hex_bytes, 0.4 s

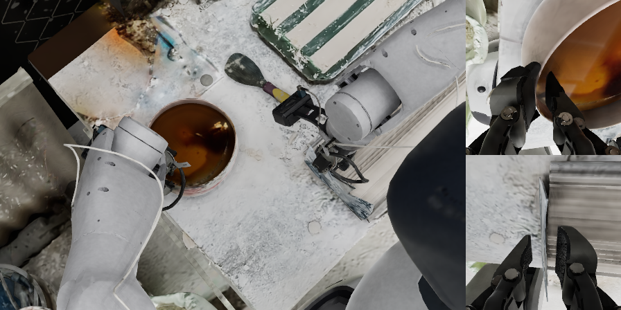R 173 1134 334, -10 99 -10, 73 14 67, 23. L -123 1129 314, 10 98 17, 52 -20 83, 4. Camera 1194, 0 96 30, 100 0 0

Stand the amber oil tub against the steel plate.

7FD9205EB88E874807CDB800800800800800800FFF
